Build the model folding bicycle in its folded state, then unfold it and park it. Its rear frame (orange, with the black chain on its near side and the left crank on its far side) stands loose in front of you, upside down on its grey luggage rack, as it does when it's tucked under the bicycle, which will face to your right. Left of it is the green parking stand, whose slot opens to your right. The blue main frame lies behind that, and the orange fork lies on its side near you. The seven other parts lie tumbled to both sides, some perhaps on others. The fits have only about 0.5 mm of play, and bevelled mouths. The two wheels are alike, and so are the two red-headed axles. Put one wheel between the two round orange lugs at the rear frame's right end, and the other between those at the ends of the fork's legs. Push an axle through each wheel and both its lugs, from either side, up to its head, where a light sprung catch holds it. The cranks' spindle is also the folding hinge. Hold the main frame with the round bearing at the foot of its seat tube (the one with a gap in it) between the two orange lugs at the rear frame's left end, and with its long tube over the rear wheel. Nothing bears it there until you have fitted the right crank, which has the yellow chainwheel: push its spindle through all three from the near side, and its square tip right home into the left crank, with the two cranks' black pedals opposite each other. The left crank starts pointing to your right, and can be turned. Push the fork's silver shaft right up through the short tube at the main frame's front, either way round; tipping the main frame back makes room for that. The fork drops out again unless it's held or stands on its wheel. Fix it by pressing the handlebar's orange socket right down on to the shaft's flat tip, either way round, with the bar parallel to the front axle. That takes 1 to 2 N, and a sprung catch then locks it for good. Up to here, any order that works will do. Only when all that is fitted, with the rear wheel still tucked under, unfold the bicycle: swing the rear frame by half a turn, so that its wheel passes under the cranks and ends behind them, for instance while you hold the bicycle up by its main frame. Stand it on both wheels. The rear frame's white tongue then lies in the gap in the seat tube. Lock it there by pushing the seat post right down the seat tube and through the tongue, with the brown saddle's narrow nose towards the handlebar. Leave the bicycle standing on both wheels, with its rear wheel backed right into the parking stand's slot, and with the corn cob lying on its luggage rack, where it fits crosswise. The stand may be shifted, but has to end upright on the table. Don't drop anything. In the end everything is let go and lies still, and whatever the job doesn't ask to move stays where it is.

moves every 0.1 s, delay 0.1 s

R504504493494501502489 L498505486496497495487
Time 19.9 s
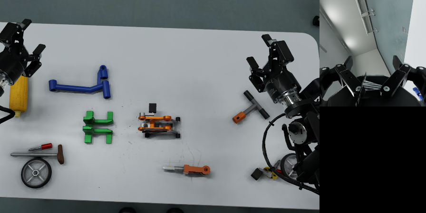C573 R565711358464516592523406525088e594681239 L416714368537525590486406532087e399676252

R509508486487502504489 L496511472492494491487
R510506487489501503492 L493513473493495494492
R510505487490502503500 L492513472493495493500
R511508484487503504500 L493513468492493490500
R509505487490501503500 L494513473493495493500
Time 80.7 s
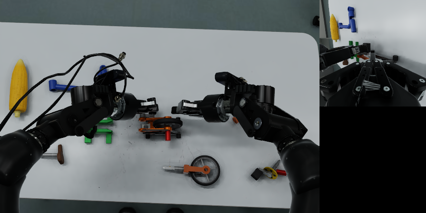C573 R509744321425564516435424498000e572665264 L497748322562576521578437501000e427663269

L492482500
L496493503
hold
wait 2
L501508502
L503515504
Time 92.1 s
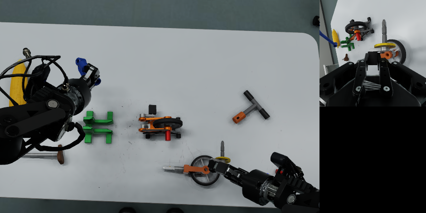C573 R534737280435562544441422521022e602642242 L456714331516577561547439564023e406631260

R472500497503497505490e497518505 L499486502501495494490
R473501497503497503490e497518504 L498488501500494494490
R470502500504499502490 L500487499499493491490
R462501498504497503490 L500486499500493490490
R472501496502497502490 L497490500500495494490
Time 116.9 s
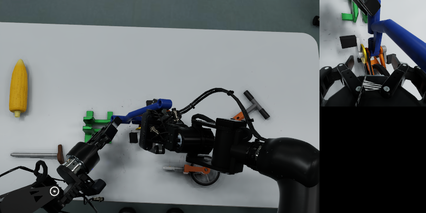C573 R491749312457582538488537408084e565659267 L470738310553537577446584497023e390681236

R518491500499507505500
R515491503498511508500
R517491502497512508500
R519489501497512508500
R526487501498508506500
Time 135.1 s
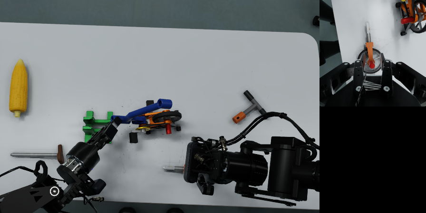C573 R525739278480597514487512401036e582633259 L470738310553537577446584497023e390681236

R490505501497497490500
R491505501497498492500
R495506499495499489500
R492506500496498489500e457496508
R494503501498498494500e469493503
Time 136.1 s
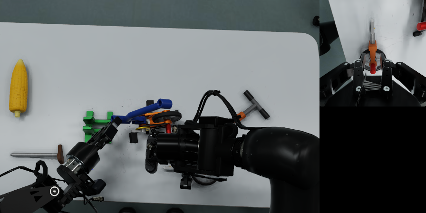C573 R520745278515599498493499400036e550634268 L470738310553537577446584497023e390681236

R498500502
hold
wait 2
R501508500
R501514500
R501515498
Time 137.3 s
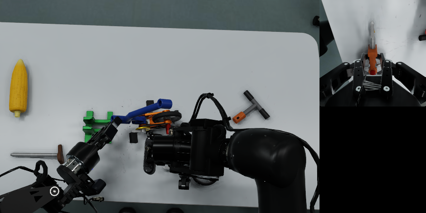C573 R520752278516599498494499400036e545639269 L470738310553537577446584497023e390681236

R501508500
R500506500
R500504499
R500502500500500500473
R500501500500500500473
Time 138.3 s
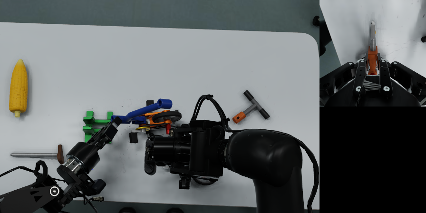C573 R520755279517599498494499400022e546640269 L470738310553537577446584497023e390681237

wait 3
R502491509503501505490 L503497501498500506490
R504482517507501511490 L506493502496499512490
R508481525509502515490 L508491501496500515490
R509486526509503516490 L508491501497501515490
R511489526509503516490 L509492501498501515490
R511490524508503516490 L510492501498500515490
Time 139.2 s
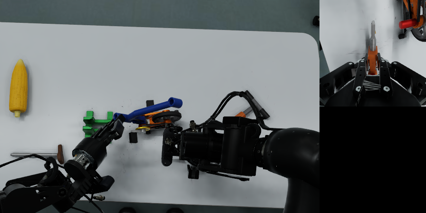C573 R522748289494599512492512401022e561635267 L473734311542551575428569493023e392676245

R511490524508503516490 L507495500499500509490
R511490525508503517490 L504498500
R511490524507503517490 Le502489508
R513491525507503516490 Le503487509
R512491526508503516490
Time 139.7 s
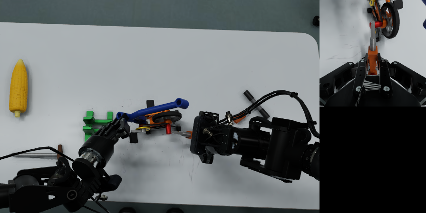C573 R526743301465589528484524404022e579635262 L475733311536556575421561492023e397672252

R512492523507503515490
R509496514504502510490
R507496512503502508490 Le503489507
R504495512503501508490 Le503487509
R506496512503501507490
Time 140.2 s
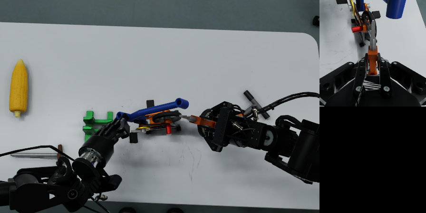C573 R529739311448576538476529407022e587640257 L475733311536556575421561492023e397670253

R505497509503501506490
R504497508502501505490
R503497507502500505490
R503497508502500505490
R503498507502501504490 Le502492505
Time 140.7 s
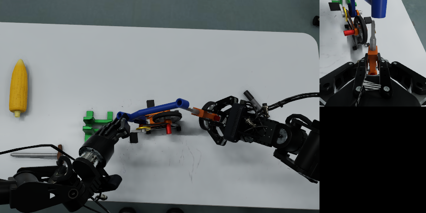C573 R530737315441569541472531409022e590644256 L475733311536556575421561492023e398668254

R502498506501501503490 Le502492505
R501498503
R501498501
hold
hold
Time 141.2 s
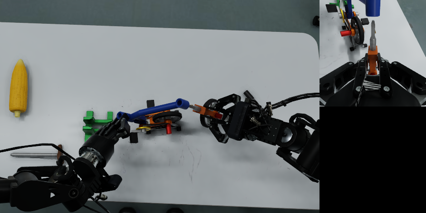C573 R532737316438566543470531410022e590646256 L475733311536556575421561492023e399667256

hold
hold
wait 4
R499499501
R499499501499499500490
R497496500
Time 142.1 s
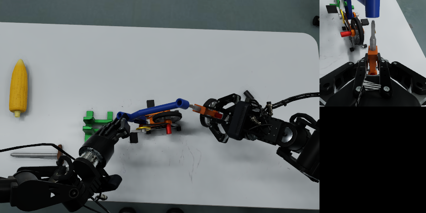C573 R531736316438566542471530409022e590645256 L475733311536556575421561492023e399666256

R494493500
R492491500
R494491501
R493489500
R491486500
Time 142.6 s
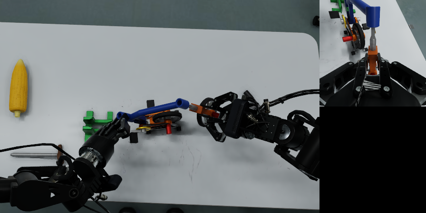C573 R528733316438566541471530409022e590643256 L475733311536556575421561492023e399666256

R490485500
R490485500
R491487500
R492488500
R492489500
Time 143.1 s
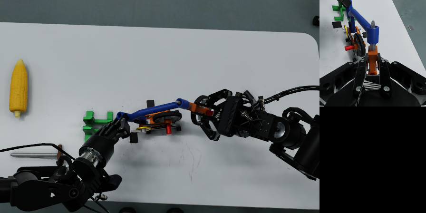C573 R524726316438566541471530409022e590638255 L475733311536556575421561492023e399666256

R492489500
R496494500
R499498501
hold
hold
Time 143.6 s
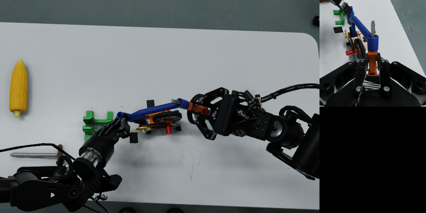C573 R521723316437566541471530409022e589636255 L475733311536556575421561492023e399666256

L500500500500500500514
L500500500500500500514
L500499500500500500511
hold
hold
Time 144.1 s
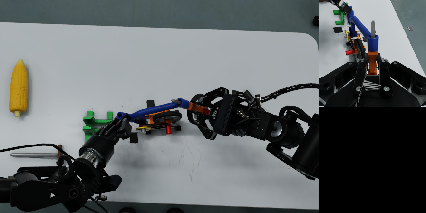C573 R521723316438566541471530409022e589636255 L476733311536556574421561492035e398666256

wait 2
L495489491
L491479481
L491480483
L494490493
L497497499
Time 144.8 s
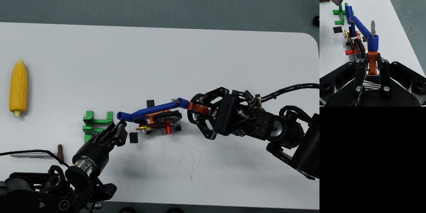C573 R521723316438566542471530409022e590637255 L473727305536556574421561492035e395662254

R506509500500500507490 L498499501
R512518501499499514490
R518527500497500515490
R516528500497501515490
R512528499497501515490
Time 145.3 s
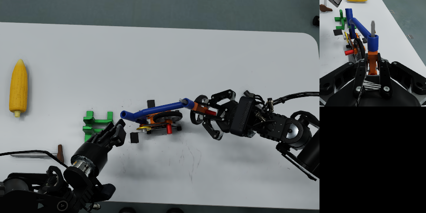C573 R525728317425553541467524409022e591648254 L473726305536556574421561492035e395662254

R511528499497501514490 Le502495503
R506519498498500507490e500535492 Le502494503
R504514497498500504490e501526491
R503510498498500506490
R502510497499500504490
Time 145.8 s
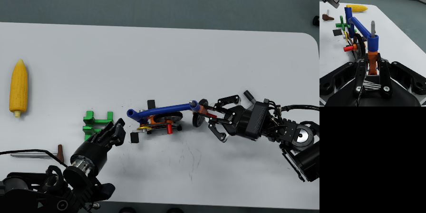C573 R529736317417540540463515408022e591665252 L472726305536556575421561492035e395660255

R499505498
R499501497500500500514
R499501497499499500511
R499501497499499500508
hold
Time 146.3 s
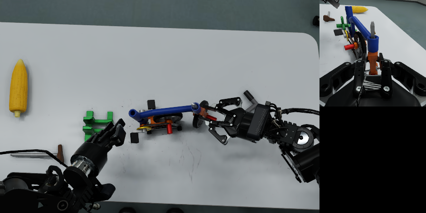C573 R529738317417538540463514408032e590669252 L472726305536556574421561492035e395660255

R499501498
hold
R503496498
R505491498
R506489499
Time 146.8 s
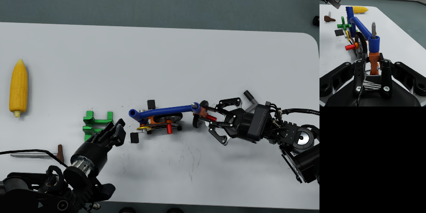C573 R529737316416538539463513408032e591668251 L472726305536556575421561492035e395660255

R505491500e510498492
R504493500e509500491
R505493499
R504494498
R504493499
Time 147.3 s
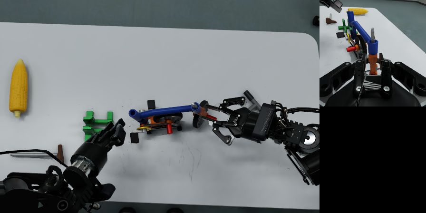C573 R531733315416538539463513408032e594666249 L472726305536556574421561492035e395660255

R502495500
R501498501
hold
hold
R515505502496504497500
R529510504492508495500
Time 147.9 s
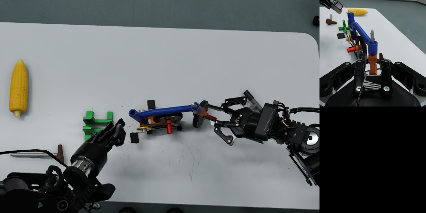C573 R533733315417539540462512408032e596664248 L472726305536556575421561492035e395660255

R527508504494507496500
R526509503494507495500
R532512504492509494500
R526508504494507496500
R526508504494507496500
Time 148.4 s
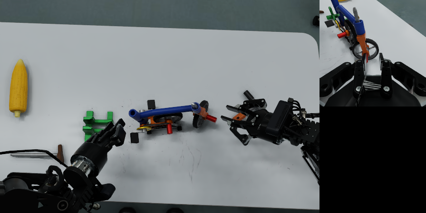C573 R547738316427552544450504413032e598662246 L472726305536556574421561492035e395660255

R531511504492509495500
R527508504494508496500
R527508504495508496500
R532511504493510495500
R527509503494508495500
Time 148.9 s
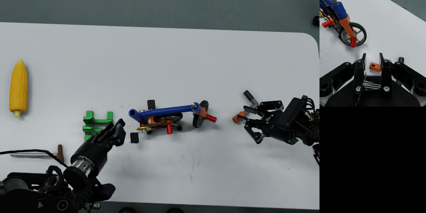C573 R561744318438563547438498421032e600660245 L472726305536556574421561492035e395660255

R526508503495508496500
R527508504495509496500
R527509504495509496500
R515505502498505498500
R511505501498504498500
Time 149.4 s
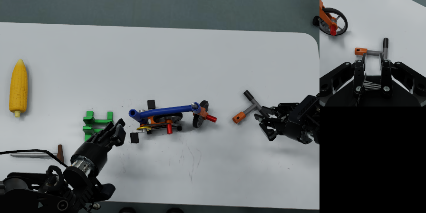C573 R574748319449571549427495432032e600660244 L472726305536556574421561492035e395660255

R512506500497504498500
R513505501498504498500
R510504501498504498500
R508504501498503499500
R506502501499502499500
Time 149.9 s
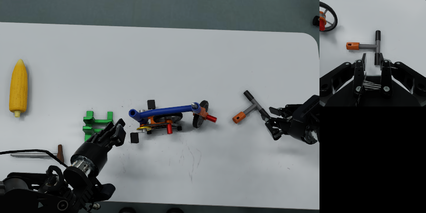C573 R580750320455575549422495437032e600660244 L472726305536556574421561492035e395660255

R506503501499503499500
R506503500498503499500
R507503500
R504501501
hold
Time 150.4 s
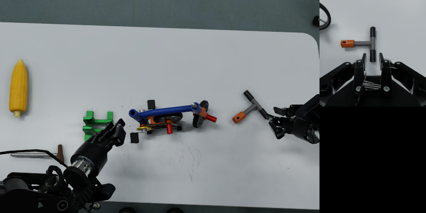C573 R583751320459577549420495440032e600661245 L472726305536556574421561492035e395660255

hold
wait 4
R498507502
R496513504
R494514504
R495511504
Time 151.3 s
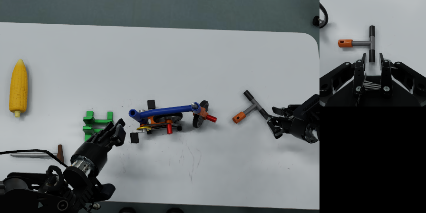C573 R582754321459577549420495440032e598664246 L472726305536556574421561492035e395660255

R496508503
R496507502
R497506502
R497506503
R497506503
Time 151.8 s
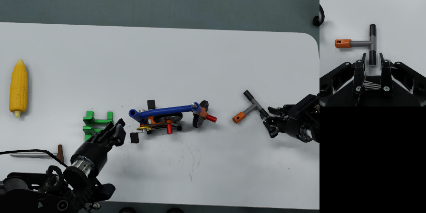C573 R581758323459577549420495440032e595668248 L472726305536556574421561492035e395660255

R498504502
R499503501
R499501501500501500474
R499500500500501500474
R500499500500500500485
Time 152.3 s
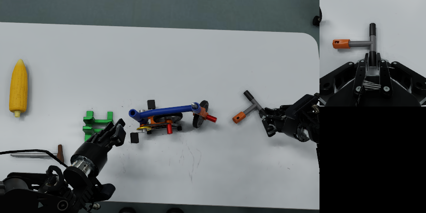C573 R580760323459577549420495440019e593670248 L472726305536556574421561492035e395660255

R502498501501500500491
R501499501501500500491
R500500500500500500491
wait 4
R498484500499504502490
R496467500498507505490
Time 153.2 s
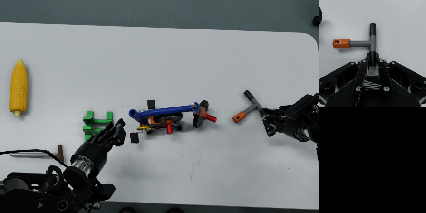C573 R580760323459577549419494441016e594669248 L472726305536556574421561492035e395660255

R495469501498511509490
R495482501497515510490
R492491497495515511490
R492491497495514511490
R493492497495514511490
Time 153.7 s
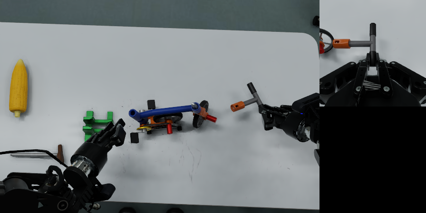C573 R576749323458572555410477462016e601660243 L472726305536556574421561492035e395660255

R493492497495515511490
R493492496495515511490
R492492496495514512490
R492492496495513512490
R492492496495513512490
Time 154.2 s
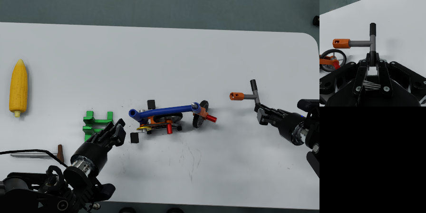C573 R572744323458568560411455490016e604659238 L472726305536556574421561492035e395660255

R492492497495514512490
R492493497495514512490
R491492497495513513490
R492492496495513513490
R493492497496513513490
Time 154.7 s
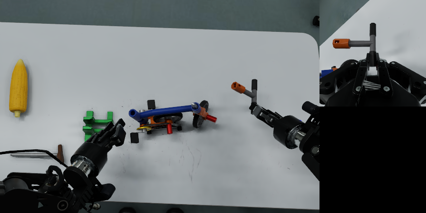C573 R568739322459563565425435516016e607658234 L472726305536556574421561492035e395660255

R492492496496512513490
R492493496495512513490
R492493497495512513490
R491492497495512514490
R491492497495512514490
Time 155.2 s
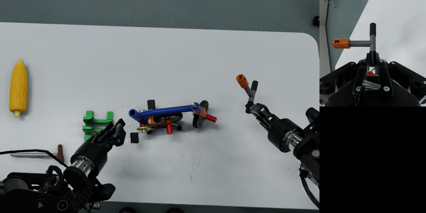C573 R564735322459558571450421536016e608658231 L472726305536556574421561492035e395660255

R492493497496512514490
R492493497496511514490
R491492496495511514490
R491491497496511514490
R491492497496510515490
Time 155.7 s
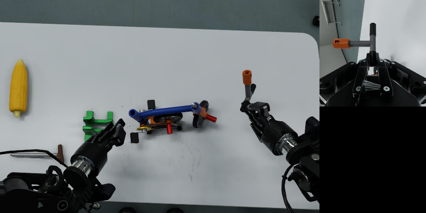C573 R560730321461553575482415550016e609659228 L472726305536556574421561492035e395660255

R492493497495511515490
R492492497496511515490
R490492497496510515490
R491493497496510515490
R490492497496509516490
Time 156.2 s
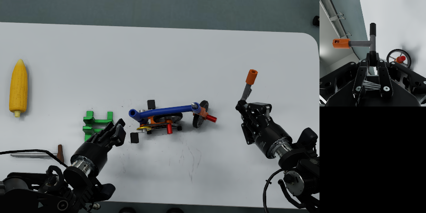C573 R556726320463547580516419556016e609661226 L472726305536556574421561492035e395660255

R489493496496509516490
R489492497496509516490
R489492497496509517490
R490492497496509517490e499511493
R489493496496508517490
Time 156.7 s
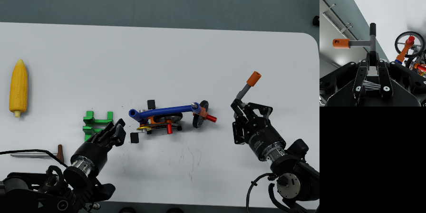C573 R552722319464541584549432554016e609664224 L472726305536556574421561492035e395660255

R490493496496508517490
R489492497496508517490
R489492497496508517490
R489492497496507517490
R489492497497507517490
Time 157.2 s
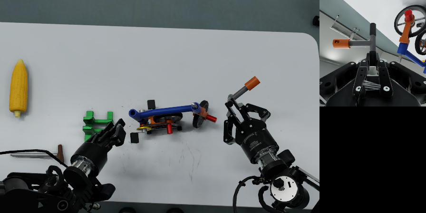C573 R547718318465535587575455548016e608669222 L472726305536556574421561492035e395660255

R489491497497507518490
R489492496496507518490
R490492497496507518490
R489492497497506518490
R489492498497506518490e493519491
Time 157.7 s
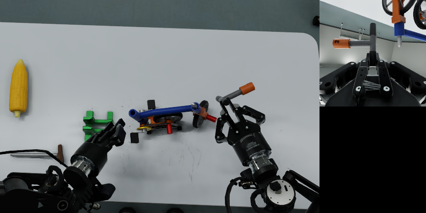C573 R542713317467529590591485539016e607674220 L472726305536556574421561492035e395660255

R489492497497506518490e492521490
R489493496496506519490
R490493497496506519490
R490491498497506518490
R489491497497505518490
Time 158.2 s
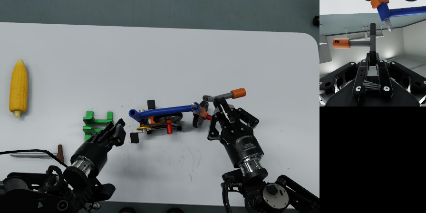C573 R538709316469523592595518527016e603682216 L472726305536556574421561492035e395660255

R489491497497505519490e488520490
R490492497497505519490e486521488
R489493497497504520490
R489491497498504520490
R490491497498504519490
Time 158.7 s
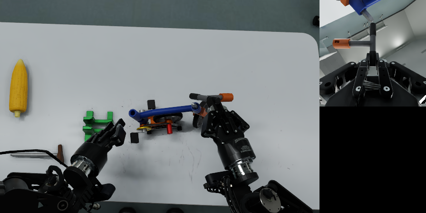C573 R533705315471516594585550518016e597691213 L472726305536556574421561492035e395660255

R490491497497504519490
R490491498497504519490
R490490498498503520490e481518490
R490490497498503520490e480517489
R490492497497503520490
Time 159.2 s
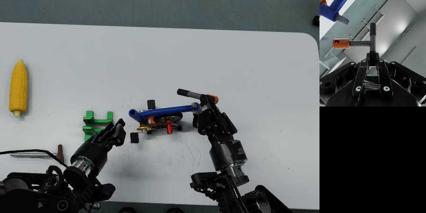C573 R528700314473510596564576511016e590698210 L472726305536556574421561492035e395660255

R489491498498503520490
R491490498499503519490
R491492498498503519490
R492494498498503519490
R495497498499501512490
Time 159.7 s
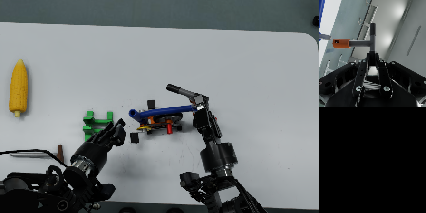C573 R523696314476503597534594506016e581704207 L472726305536556574421561492035e395660255

R499503499499500504490
R501504500
R501504500
R500502500
R500501500
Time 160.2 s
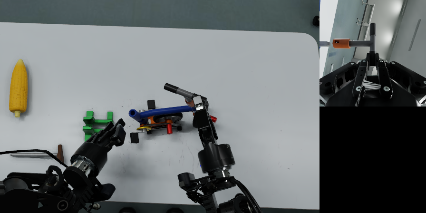C573 R522696313476502597528596505016e579705205 L472726305536556574421561492035e395660255

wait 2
R501503501
R502506501500501499490
R503508501
R502509500
R502509500
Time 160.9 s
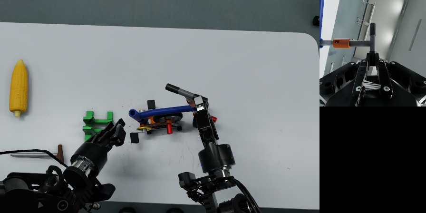C573 R523698314477502597529596505016e579705204 L472726305536556574421561492035e395660255

R502509500
R502510500
R503511500
R503510500
R503508500
